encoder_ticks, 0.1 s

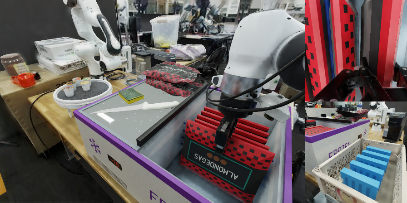R joints 18 -3 16 -144 16 143 8, 376 280 215, -5 15 -99, -20 97 16, 37. Camera 258 629 553, 68 -53 -50, -62 -78 -1
2257,2011,2225,408,2226,3673,2143,37

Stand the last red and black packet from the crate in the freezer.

2258,2050,2223,427,2245,3704,2110,0
